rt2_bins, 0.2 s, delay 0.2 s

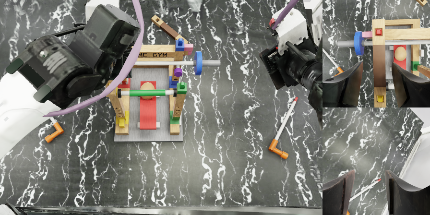R 397 -298 233, 76 18 -62, 49 -79 37, 50. L 356 85 270, 71 4 -70, 5 -100 -1, 45. Camera 61 -27 803, 34 0 -94, 4 -100 2

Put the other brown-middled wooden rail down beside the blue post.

0 146 141 121 133 134 133 113 123 128 132 128 128 128 124
